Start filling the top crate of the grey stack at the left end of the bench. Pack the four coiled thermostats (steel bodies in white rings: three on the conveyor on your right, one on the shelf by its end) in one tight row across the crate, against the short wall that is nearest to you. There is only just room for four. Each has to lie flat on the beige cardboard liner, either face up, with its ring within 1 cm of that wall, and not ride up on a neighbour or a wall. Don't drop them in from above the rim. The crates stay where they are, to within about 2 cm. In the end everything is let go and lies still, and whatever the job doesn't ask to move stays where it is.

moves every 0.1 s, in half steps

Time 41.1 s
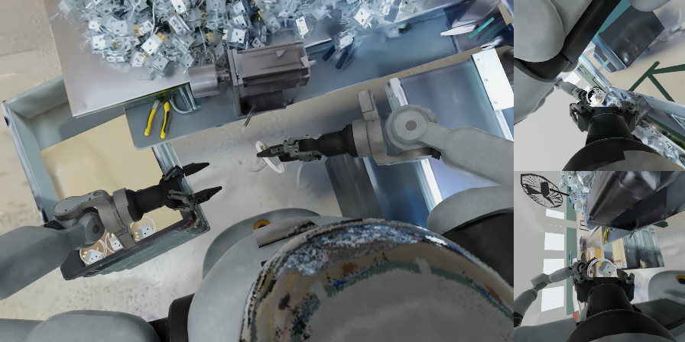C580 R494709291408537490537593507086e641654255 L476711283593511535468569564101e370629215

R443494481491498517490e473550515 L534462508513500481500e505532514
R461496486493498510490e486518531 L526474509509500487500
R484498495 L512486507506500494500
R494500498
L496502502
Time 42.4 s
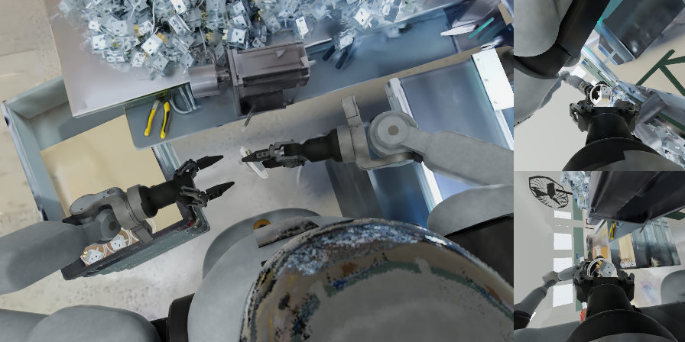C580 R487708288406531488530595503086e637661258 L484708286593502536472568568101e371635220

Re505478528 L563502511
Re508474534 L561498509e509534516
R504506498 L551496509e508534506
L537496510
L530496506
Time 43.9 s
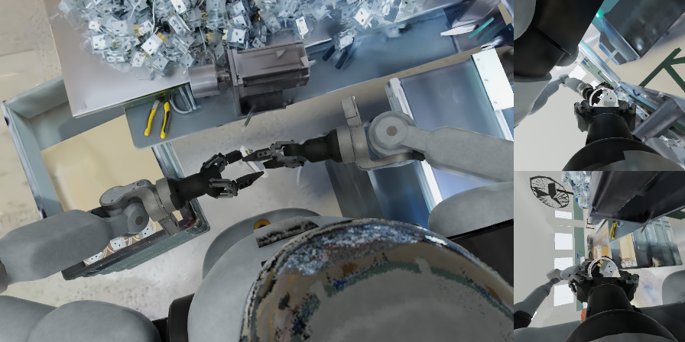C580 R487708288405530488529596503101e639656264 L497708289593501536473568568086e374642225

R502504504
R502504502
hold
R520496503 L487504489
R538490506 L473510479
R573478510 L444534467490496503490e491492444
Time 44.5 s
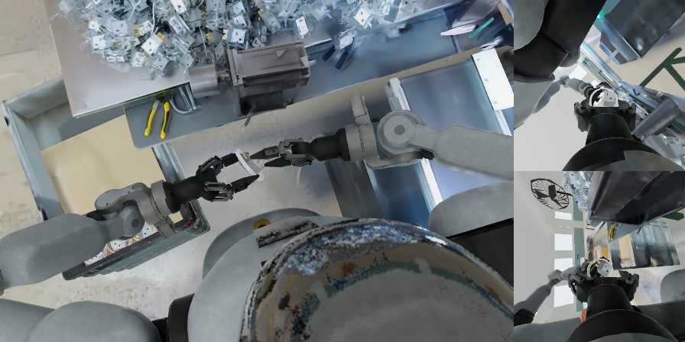C580 R491707289405530489530595503101e641652264 L495707287594500535474568569086e373641223

R599468513 L422554460480490507490e490484428
R603474513 L414572472465482512490
R591478509 L423578488455476512490
R564486505 L429578488451476515490
R546494504 L433578484449476515490
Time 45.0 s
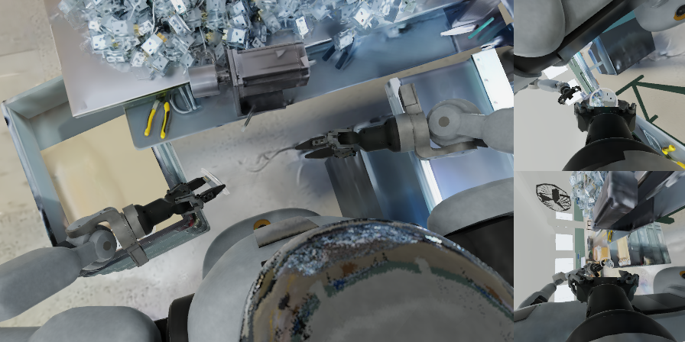C580 R514699292405530489529596503101e646618269 L472728281584527547455583532086e371633207

R522498501 L431572488451476513490
R508502502 L431572486451476513490
L429574488453476515490
L431574486453476513490
L429574488451476513490
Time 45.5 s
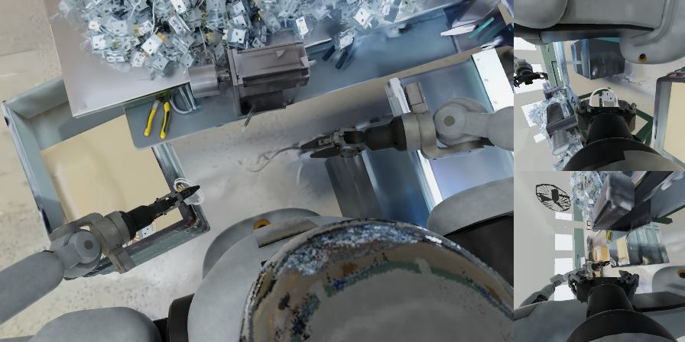C580 R516700292405530489530595503101e645615270 L456746278569555546444582486086e371628202

L425574490451476515490e502504492
L422574494453476515490e502512500
L423578488453476515490
L423580490453478515490
L423576492451478515490
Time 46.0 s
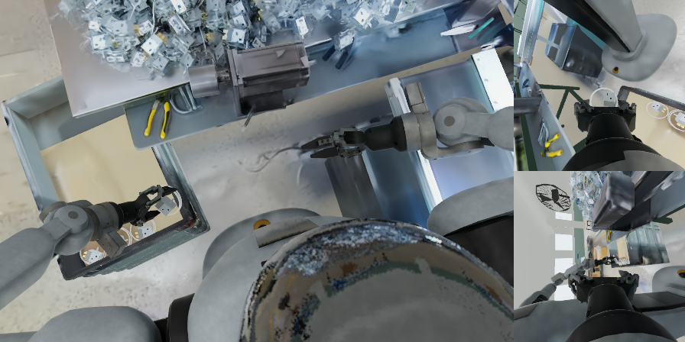C580 R516699292405530489530595503101e645615270 L435768273551583524445553436086e371633206

L420580494451476517490
L422586494453476517490
L425596492455478514490
L426600496455478514490e526576569
L440604495463480514490e535584562
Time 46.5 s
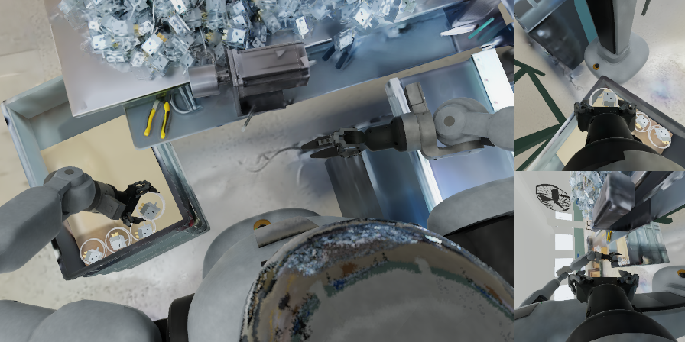C580 R516699292405530489530595503101e645615270 L420788271539592497455516412086e374645222

L458608494471482512490
L481608491480490507490
L496606496490496507490
L505598490494498504490
L512586491e553570513
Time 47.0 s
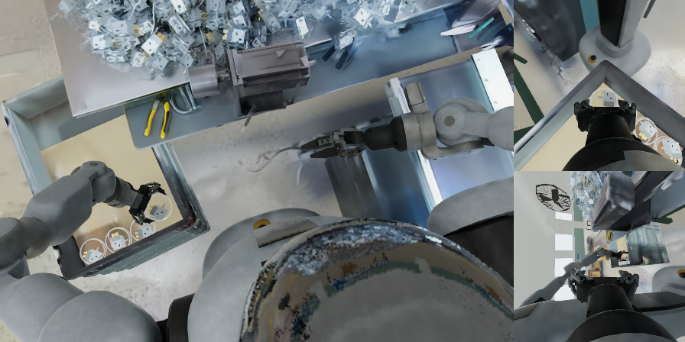C580 R516699292405530489530595503101e645615270 L420816272535593487461501408086e387666236

L502562492e540552502
L498542494
L492520498
L496508496
L496504496
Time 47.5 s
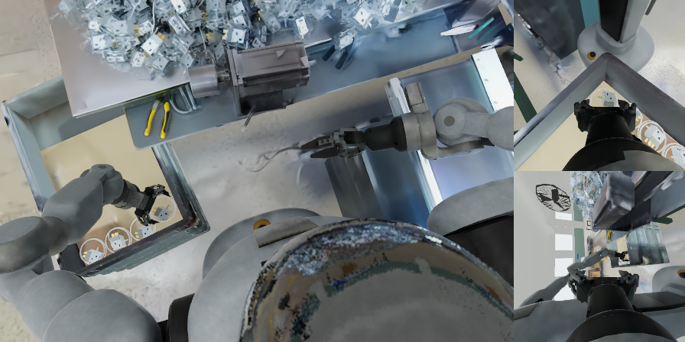C580 R516699292405530489530595503101e645615270 L421823271535593486462501408086e393673237

L498502496
L498502496
hold
hold
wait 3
L508510492
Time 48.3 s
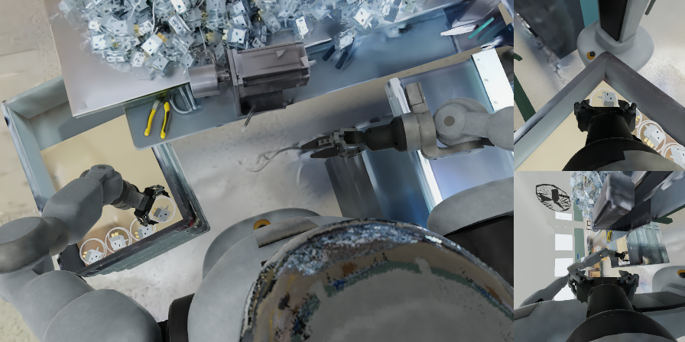C580 R516699292405530489530595503101e645615270 L421824271534593486462500408086e393673237

L515518483
L517522477
L513524477
L507520482
L503516488
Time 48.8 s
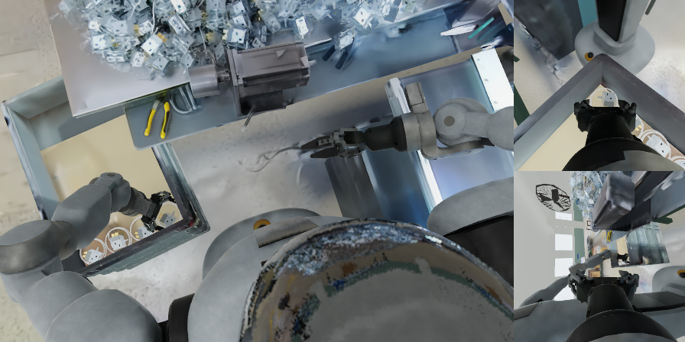C580 R516699292405530489530595503101e645615270 L425829267535593486462501408086e396676236

L498512496
L496508496
L496504496500500500514
L498502496500500500510
L500502498500500500508
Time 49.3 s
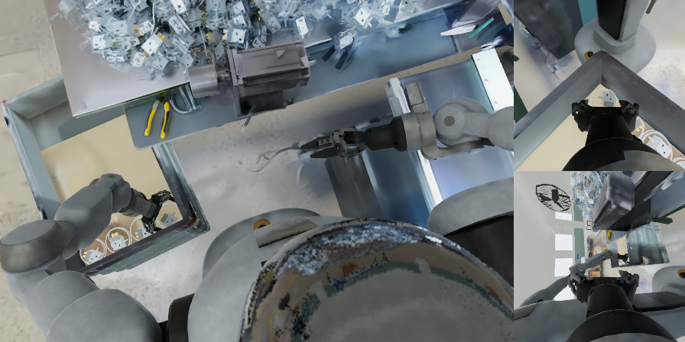C580 R516699292405530489530595503101e645615270 L424830266535593487462501408094e397677236

hold
hold
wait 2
L494484500
L488470503
L479446511502502500500
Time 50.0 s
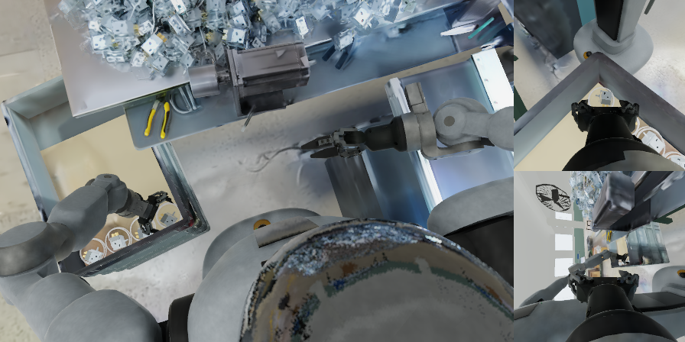C580 R516699292405530489530595503101e645615270 L422826266534593486462500408095e393674235

L479432517502506500500
L469426518502524502500
L463428516504540502500
L455426514506548502500e466452492
L446424509506552504500e467450488
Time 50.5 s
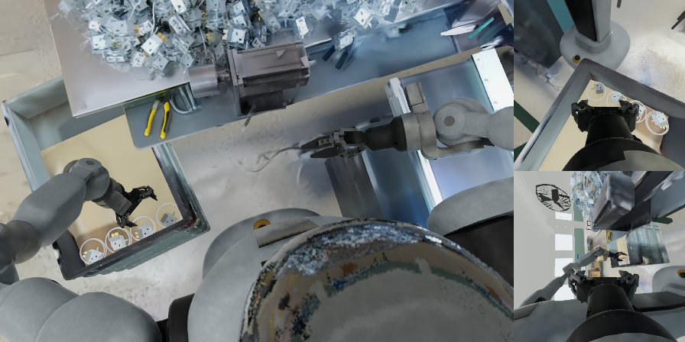C580 R516699292405530489530595503101e645615270 L409808267526594479435500424095e383661233

L451426515506550502505
L457430518504548502505
L464444510504538502505
L470454508504532502500
L480468503502522502500
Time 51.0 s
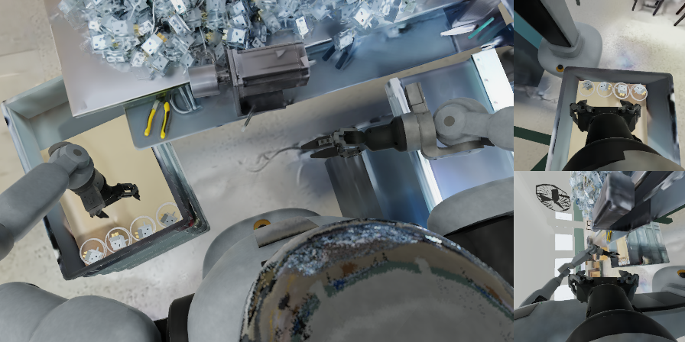C580 R516699292405530489530595503101e645615270 L398794270514596474412500452100e378651232

L490478509502514500500
L498488504500508500500e497482514
L500494502e497484514
L502498504
L504498504
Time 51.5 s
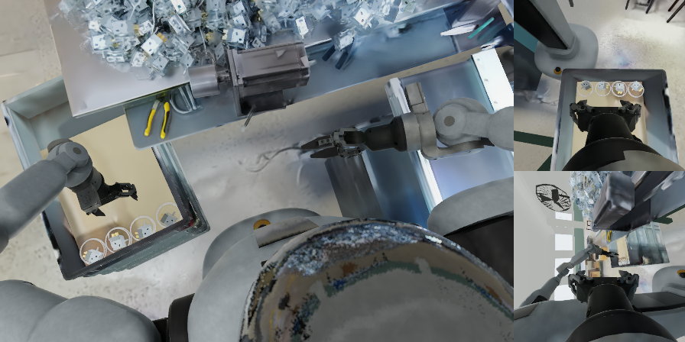C580 R516699292405530489530595503101e645615270 L397792270513596474410500457101e377648233

L502498504
L502498504
hold
hold
hold
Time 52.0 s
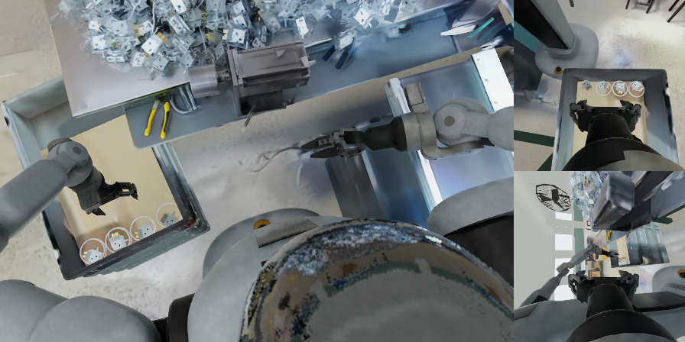C580 R516699292405530489530595503101e645615270 L397792270513596474410500457101e377648233

hold
hold
hold
hold
hold
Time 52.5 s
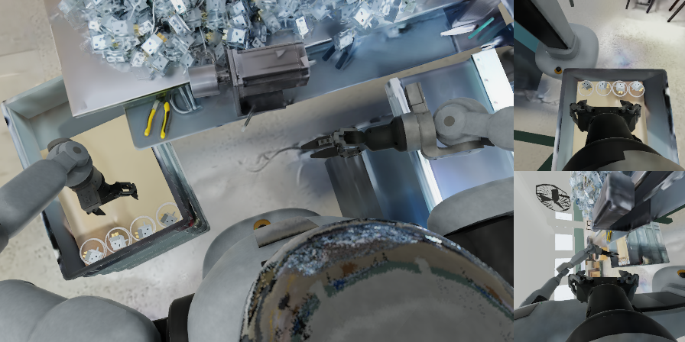C580 R516699292405530489530595503101e645615270 L397792270513596474410500457101e377648233

hold
hold
hold
hold
hold
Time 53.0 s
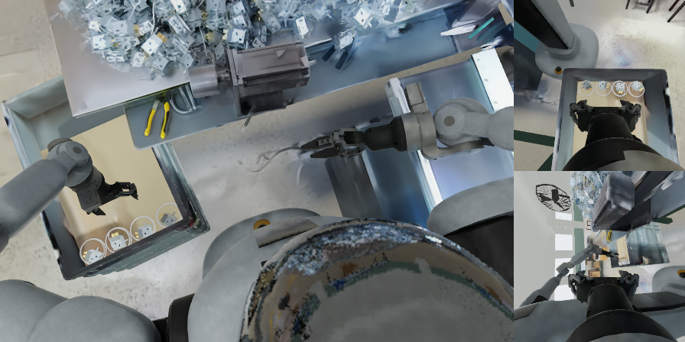C580 R516699292405530489530595503101e645615270 L397792270513596474410500457101e377648233

done
